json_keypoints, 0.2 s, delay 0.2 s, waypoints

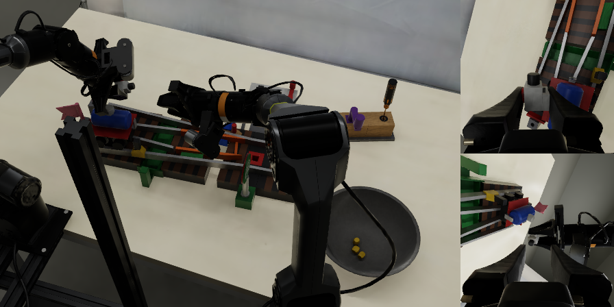R 251 82 214, 1 93 -37, -36 35 86, 31. L 297 229 164, 49 -18 -86, -82 -43 -37, 31. Camera -360 -317 960, 57 25 -78, 40 -92 0
{"right": {"points": [250.0, -29.0, 258.9, 260.5, 73.6, 192.4, 241.9, 91.4, 236.4]}, "left": {"points": [238.2, 250.6, 266.4, 275.7, 218.0, 154.3, 317.3, 239.8, 173.3]}}

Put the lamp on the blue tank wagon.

{"right": {"points": [243.1, -24.0, 260.9, 238.3, 79.3, 194.8, 216.8, 93.8, 238.9]}, "left": {"points": [216.3, 227.9, 284.6, 261.0, 192.5, 178.6, 278.9, 194.5, 187.3]}}
